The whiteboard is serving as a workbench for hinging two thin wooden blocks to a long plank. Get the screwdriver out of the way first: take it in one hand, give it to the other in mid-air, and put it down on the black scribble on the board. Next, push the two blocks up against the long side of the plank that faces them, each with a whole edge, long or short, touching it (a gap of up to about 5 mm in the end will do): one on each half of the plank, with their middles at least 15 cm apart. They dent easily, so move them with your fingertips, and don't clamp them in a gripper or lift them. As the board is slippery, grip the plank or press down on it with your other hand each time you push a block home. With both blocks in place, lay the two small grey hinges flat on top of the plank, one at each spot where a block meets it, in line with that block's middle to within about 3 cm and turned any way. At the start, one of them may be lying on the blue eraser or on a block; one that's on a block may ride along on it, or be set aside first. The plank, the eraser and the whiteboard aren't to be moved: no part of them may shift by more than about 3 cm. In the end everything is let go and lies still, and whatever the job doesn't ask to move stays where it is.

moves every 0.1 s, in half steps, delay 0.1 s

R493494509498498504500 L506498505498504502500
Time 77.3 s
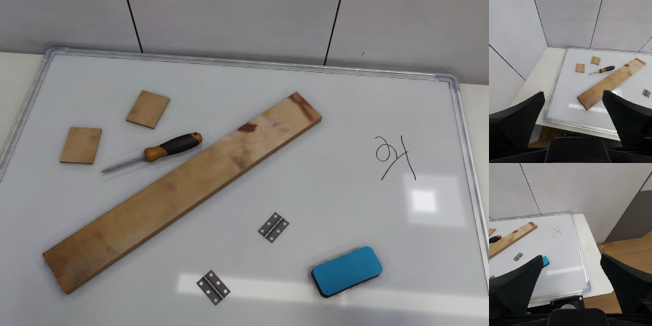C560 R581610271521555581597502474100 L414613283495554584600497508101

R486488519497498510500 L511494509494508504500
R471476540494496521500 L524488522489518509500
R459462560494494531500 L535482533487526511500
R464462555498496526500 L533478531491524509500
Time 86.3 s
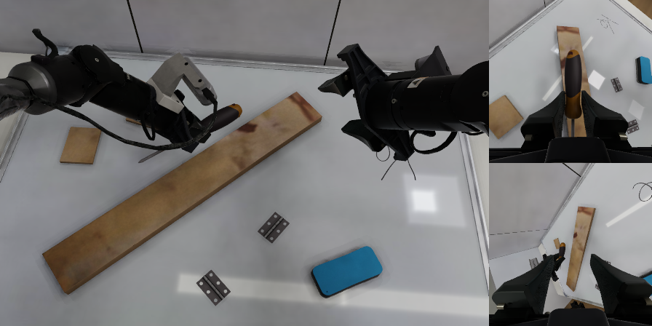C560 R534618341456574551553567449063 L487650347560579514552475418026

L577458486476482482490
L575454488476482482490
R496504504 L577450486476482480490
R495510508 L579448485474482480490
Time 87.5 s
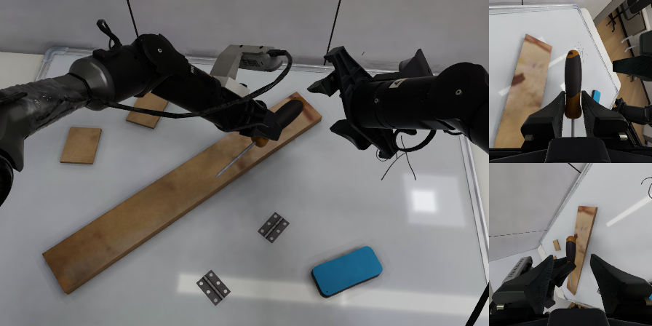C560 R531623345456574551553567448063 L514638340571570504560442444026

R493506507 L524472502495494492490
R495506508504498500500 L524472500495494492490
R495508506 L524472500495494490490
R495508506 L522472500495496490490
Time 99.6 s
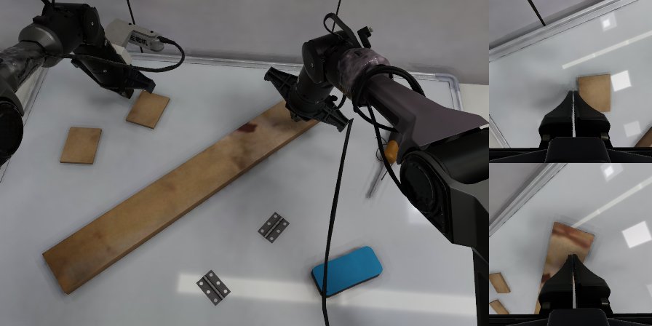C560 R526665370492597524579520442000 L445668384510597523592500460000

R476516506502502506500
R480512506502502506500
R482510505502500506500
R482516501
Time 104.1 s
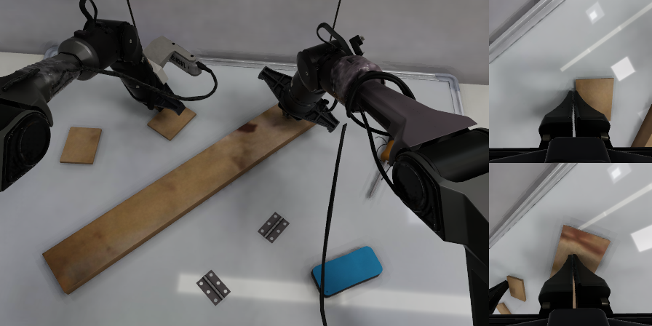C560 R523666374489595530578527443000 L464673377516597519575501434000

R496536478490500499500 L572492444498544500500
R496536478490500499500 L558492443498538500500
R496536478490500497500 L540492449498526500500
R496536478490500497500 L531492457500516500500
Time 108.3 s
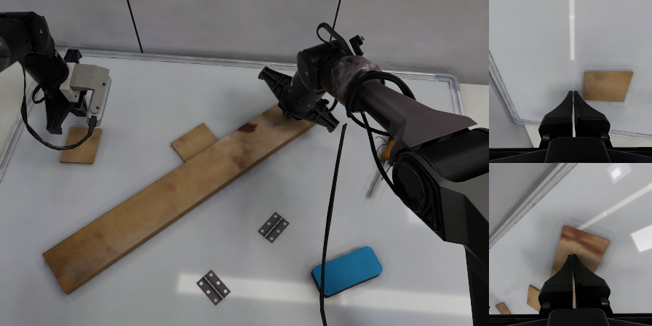C560 R523666374489595530578527443000 L422667371504599512493512401000

R496536478490500497500 L490508497
R496536478490500497500 L492506497
R496536478490500499500 L496504496
R494536478490500499500
R494536478490500499500
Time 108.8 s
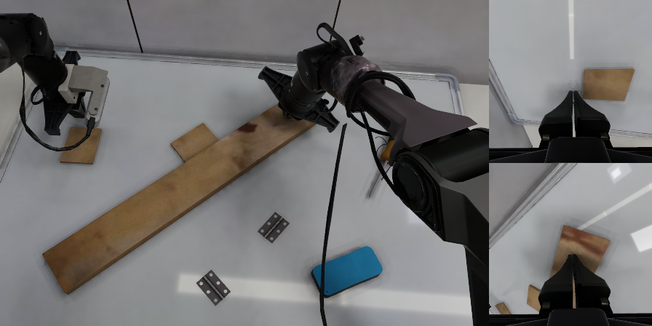C560 R523666374489595530578527443000 L421668371503599511493512401000

R494536478490500499500
R494536478490500499500 L500508498
R494534478490500499500 L500514498
R496536478490500499500 L500516500
R496536478490500499500 L500518502
R496536478490500499500 L500516504
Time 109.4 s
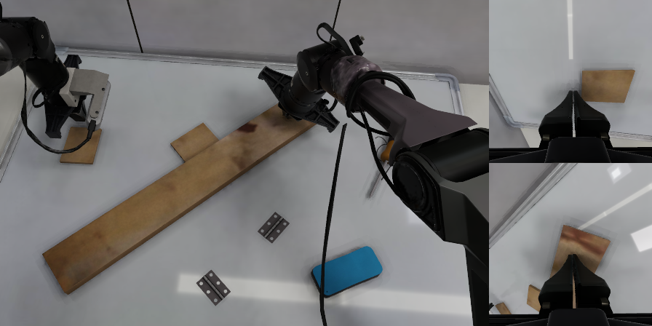C560 R523666374489595530578527443000 L421670370503599510493510401000

R496536478490500497500 L498516504
R496536478490500497500 L498510502
R496536478490500499500 L500506502
R494536478490500499500
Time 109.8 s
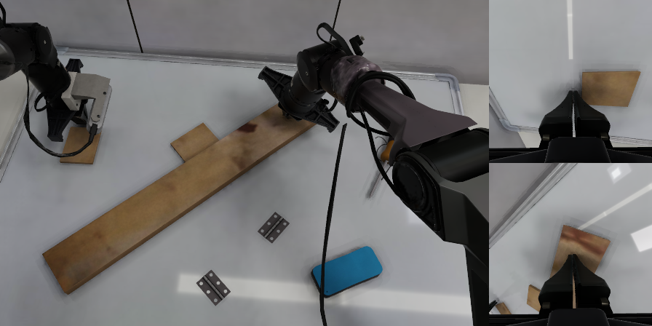C560 R523666374489595530578527443000 L420673370503599510493510401000

R494536478490500499500 L500498504
R496534478490500499500 L500498504
R494536478490500499500 L500498504
R496536478490500499500 L500498504
R496536478490500499500
R496536478490500499500
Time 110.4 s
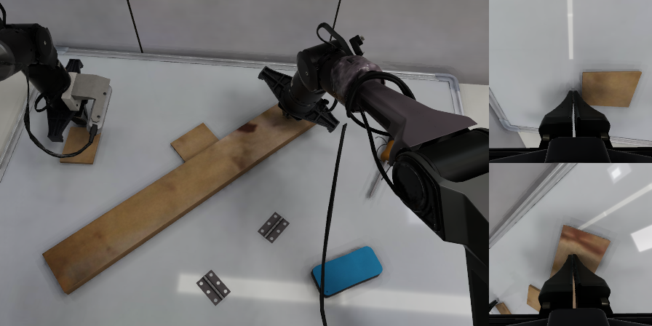C560 R523666374489595530578527443000 L420673370503599511493511401000

R496536478490500497500
R496536478490500497500
R496536478490500499500 L500498494500498500500
R494536478490500499500 L499496488
R494536478490500499500 L493496468500488500500
R494536478490500499500 L490492455502478500500
R494536478490500499500 L485492443502464500500
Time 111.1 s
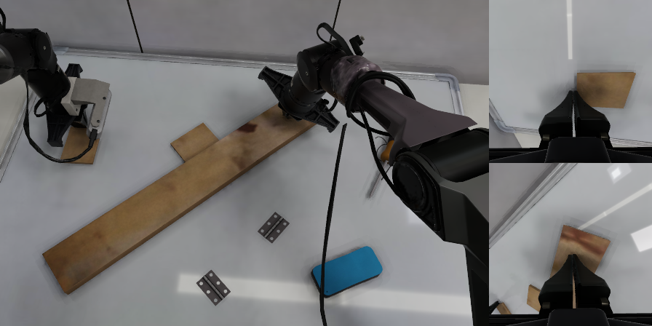C560 R523666374489595530578527443000 L420673365503599510496510401000

R494534478490500499500 L485494439502458500500
R496536478490500499500 L487496437502454500500
R496536478490500499500 L491496437502452500500
R496536478490500497500 L497496436502452500500
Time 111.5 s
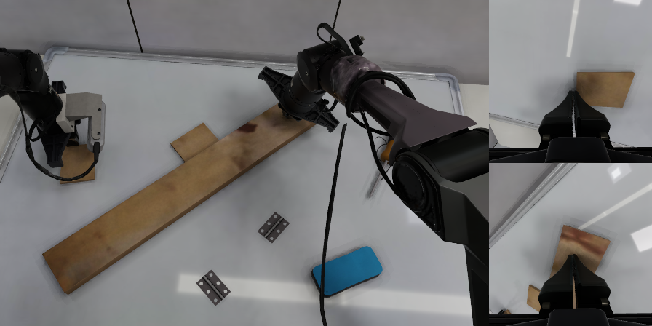C560 R523666374489595530578527443000 L418673354500599510520510402000

R496536478490500497500 L503496436502452500500
R496536478490500499500 L513496437502452500500
R494536478490500499500 L521496434502454500500
R494536478490500499500 L527496440502458500500
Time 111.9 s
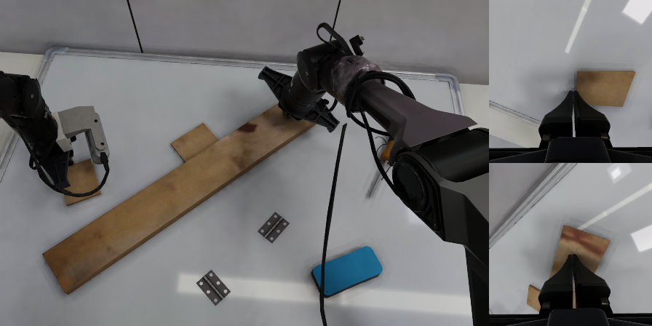C560 R523666374489595530578527443000 L419673343496599509544510411000

R496536478490500499500 L530496445502460500500
R494536478490500499500 L531496459502472500500
R494534478490500499500 L531496467504480500500
R496536478490500499500 L524496478504490500500
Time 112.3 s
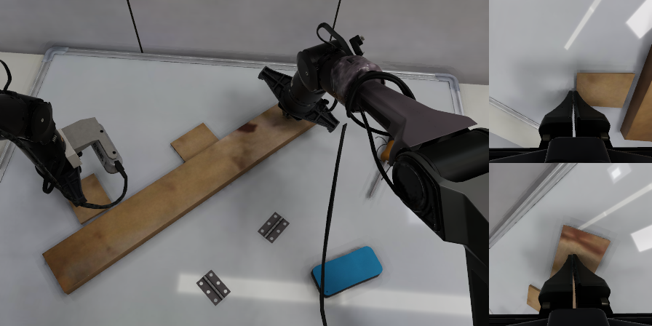C560 R523666374489595530578527443000 L424673334493599509559511420000

R496536478490500499500 L519496484502494500500
R496536478490500499500 L511494493
R496536478490500497500 L508494497
R496536478490500497500 L506496498
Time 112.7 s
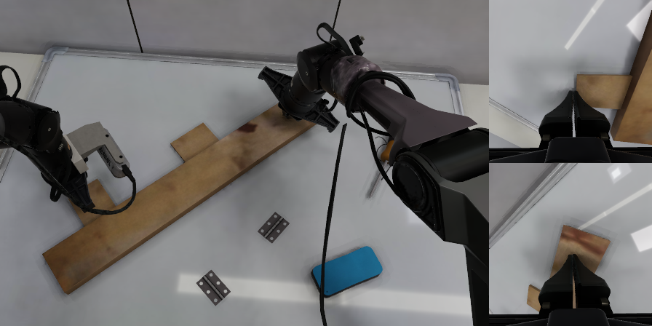C560 R523666374489595530578527443000 L426673333493599509560511421000

R496536478490500499500 L504496498
R494536478490500499500 L500486502
R494536478490500499500 L495480506
R496518478490500499500 L502456504500500500540
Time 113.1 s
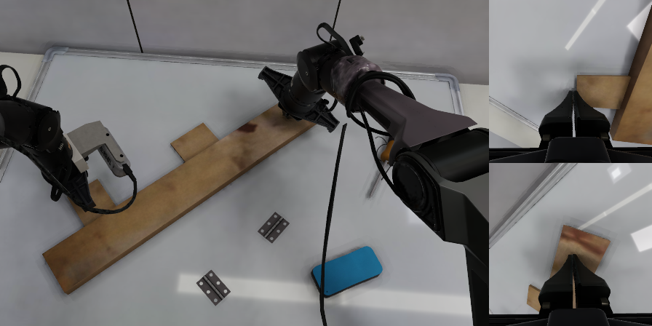C560 R523666374489595530578527443000 L426671333493599510561512421000

R496502478490500499500 L510434501500500498540
R493484462486500499540 L533432483498498498540
R490464451484500501540 L554444468496498496536
R489454445482500501540 L563458459494498497523
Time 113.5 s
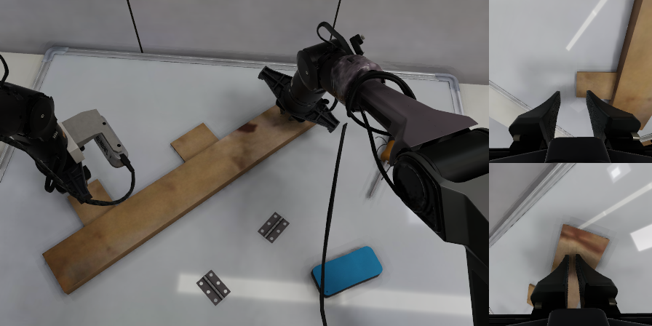C560 R523665371489596527578525442030 L430662332493599511560512421057

R482456431478502506521 L566474452494496497509
R475456422479502508507 L568486446494494497500
R469458412479502510500 L571494442494494497500
R473466436485502509500 L549498456494494497500
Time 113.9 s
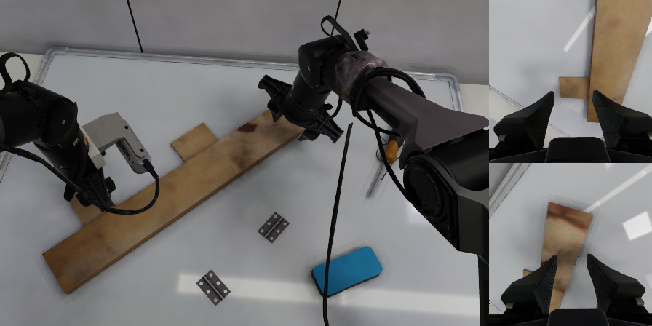C560 R522662359488598514577518439051 L441658325495599509560511421066

R475472436485502509500 L549500458494494497500
R474476428483502509500 L552500454492494497500
R473478412479502510500 L564500447492494497500
R472478428483502509500 L550500454494494498500
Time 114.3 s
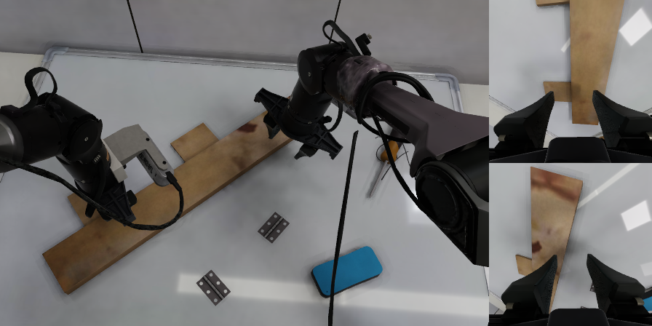C560 R519661348485599504576514437051 L450658319496600507562508422066

R472480428481502510500 L550500454494494498500
R474482424481502512500 L554498451494494498500
R471482412477502512500 L564498445492494499500
R474482430483502509500 L549500456494494498500
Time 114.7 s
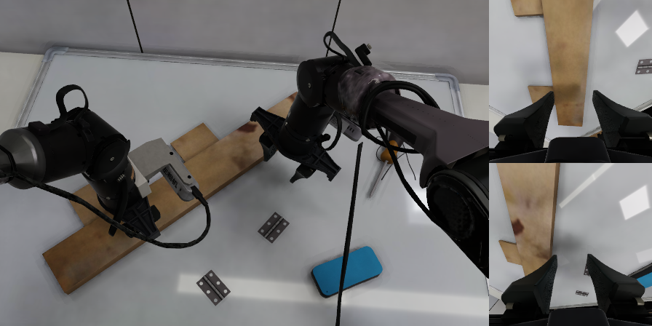C560 R517661336481598493575510434051 L459658312497600506563507422066

R474492434483502509500 L553500456494494497500
R474502432483502509500 L561500455494494497500
R474512424481502510500 L570500448492494497500
R478504448489500509500 L551500462494494498500
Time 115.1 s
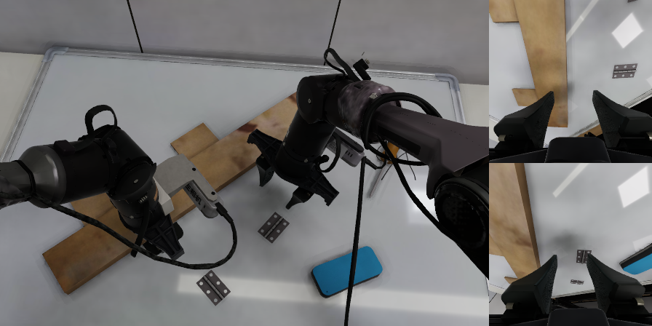C560 R515664324478596481573504432051 L468658305499600504564504423066

R479500470495500508500 L553502462494494498500
R481498484499500508500 L559504457494494498500
R483500483498500506500 L570506450492494499500
R483498487 L551506462494496498500
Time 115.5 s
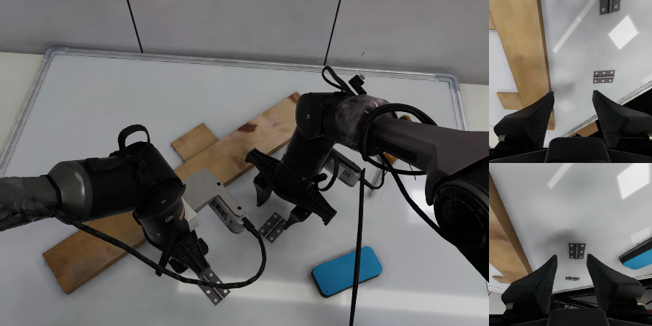C560 R513666320476594478573503432051 L478658299500600503565502424066

R485494493 L543514466494496500500
R488490497 L538520471494496500500
R488490499 L540522473496496498500
R490490499 L536520477496496498500
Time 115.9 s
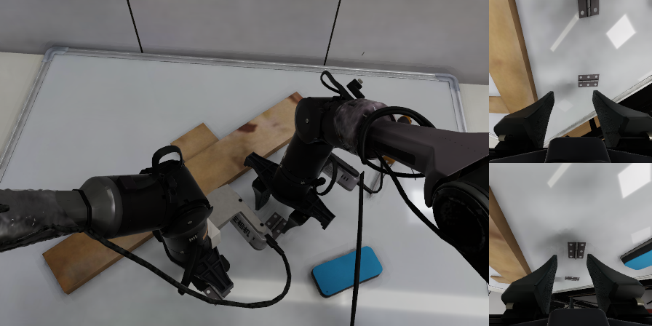C560 R513667319475594477573503432051 L483661293498600500566501425066

R490490499 L535516483
R494492500 L531512487
R496492502 L527512490
R498494502 L523512492
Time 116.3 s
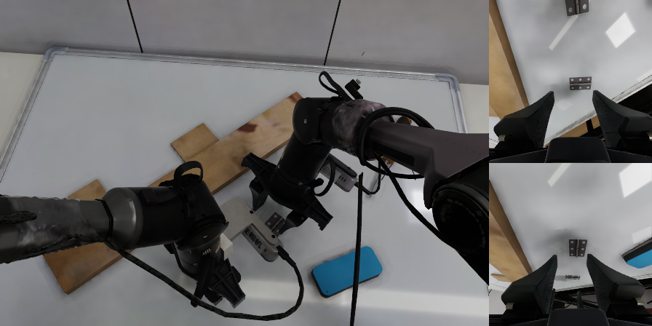C560 R512666318474594477573504432051 L486663291498600499566501425066

L522512494
L522512494
L524514494498496496500
L520510494
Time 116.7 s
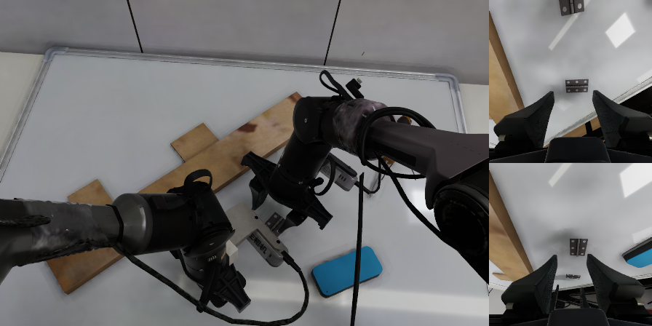C560 R512666319474594478573504432051 L488665289498600499566501425066

L516506497
L514502499
L512502499
L512502499
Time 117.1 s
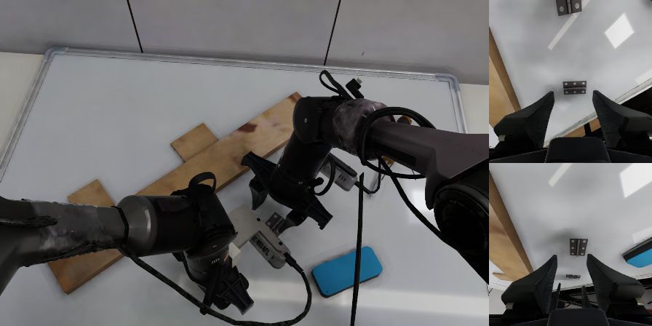C560 R512666319474594478573504432051 L489666289499600498567500426066

L510500499
L506500502
hold
hold
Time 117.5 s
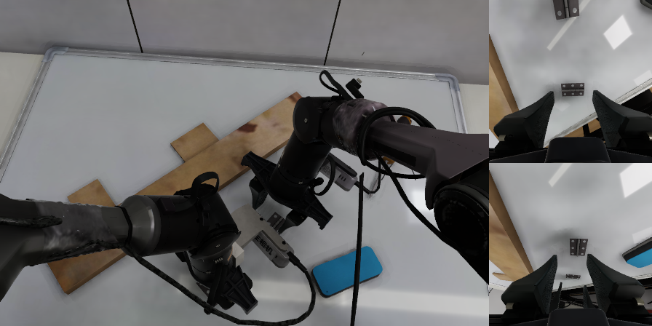C560 R512666319474594478573504432051 L490666289500600498567499426066

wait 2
R502510496498500498500 L498510498498500502500
R503518492494500498500 L496522494498500506500
R505526490492500497500 L491528493497502508500
R507530487492502497500 L491526493497502508500
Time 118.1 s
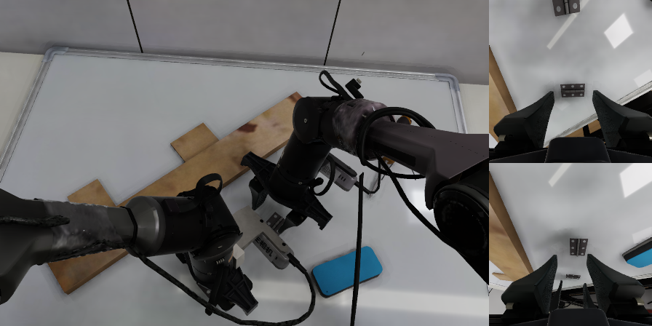C560 R512666318474594477573503432051 L489669288497600497568500426066

R507530487492500497500 L492522495497502506500
R507528487492500497500 L494518497
R507528489492500497500 L494516497498502504500
R507528489492500497500 L494516497498502506500
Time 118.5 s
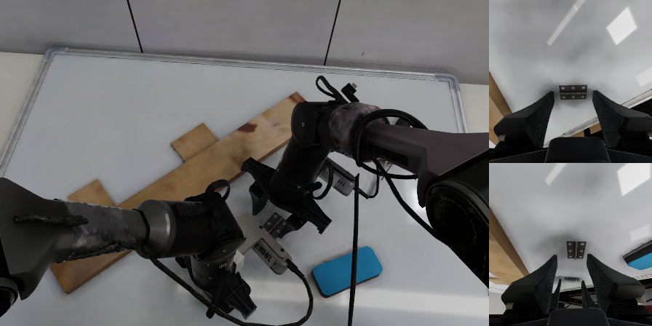C560 R512669317476594474573500432051 L488672288495600495568500426066

R507528489492500497500 L492518495497502506500
R507522491494500497500 L494512495
R505516494 L492512495
R506512496 L492512495
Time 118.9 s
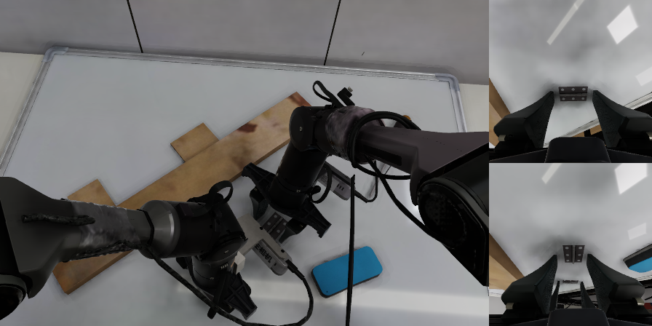C560 R512671316476593472573498432051 L488673288494600495568501426066

R506512496 L492512495
R506512496 L492512495
R504512496 L492512495
R504510496 L492512495
R504510496 L492512495
R504510496 L492512495
R502510496498500498474 L492512495498502504475
R502510496498500498474 L492512495498502504475
R502510498500500500486 L492512495498502504486
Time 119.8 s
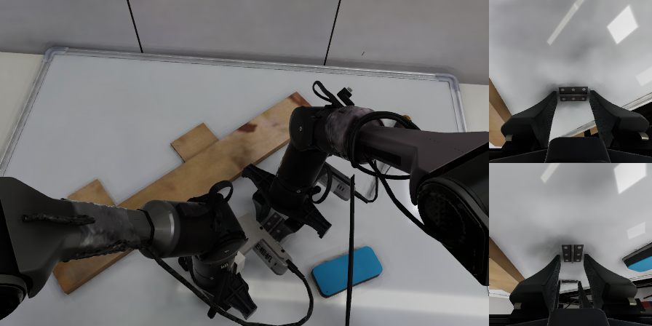C560 R512671315477593471573497432032 L488673288494600495568501426048

R502508500500500500494 L492510495498502504493
R502508502500500500494 L492510495498502504493
R500508500500500500494 L492510495498500504493
R500498500500500500504 L492500495
R502488500 L492490495
R502466500 L492470495
R500446500 L494448495
R500440500 L494442497
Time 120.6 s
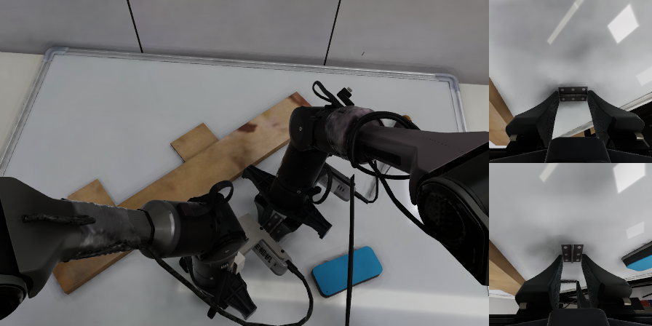C560 R513670315477592470573496432032 L488671287492599494567501426048

R500436502 L498442498
R500452504 L498458500
R502466504 L498472500
R502474504 L498480500
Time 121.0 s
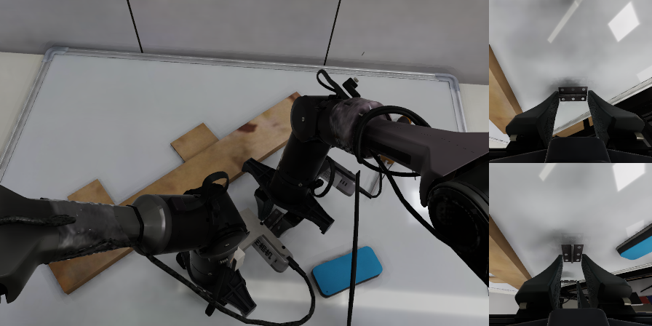C560 R512666315477592470573496432032 L488666287492599494567501426048

R502476504 L500482500
R500476504 L500482500
R500476504 L500482500
R500480504 L500484500
